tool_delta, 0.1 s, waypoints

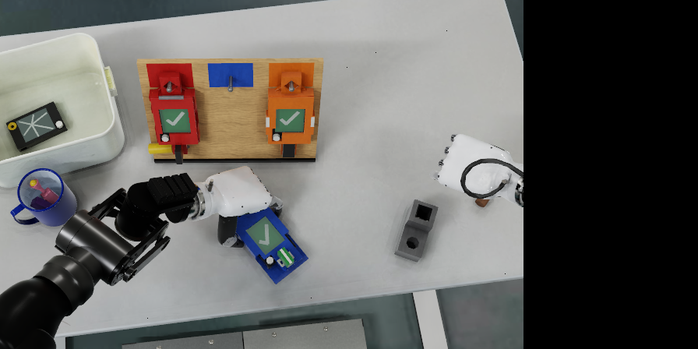R 314 1031 367, -3 99 -11, -92 2 38, 31, tips -64 120 175, -73 172 192, -67 123 143, -86 121 132, -107 126 124. L -7 1106 317, 33 85 -41, 78 0 62, 70, tips 29 97 190, 30 197 197, 40 128 150, 61 130 141, 81 136 135. Camera 1117, 0 94 35, 100 0 0

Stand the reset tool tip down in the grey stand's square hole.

R452443540494503528505t500501500i500500500 L500500500500501499482t500500500r500500500
